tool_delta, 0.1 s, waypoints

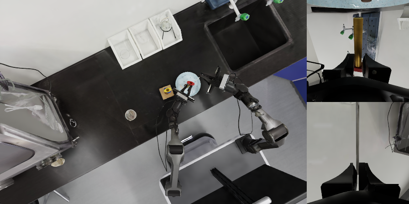R 266 900 231, -91 -1 40, -40 -1 -91, 2. L 242 1115 213, 52 -4 85, -85 -1 52, 14. Camera 1237, 0 100 9, 100 0 0

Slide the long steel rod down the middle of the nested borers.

R501507502501500499498 L491488508500492497486
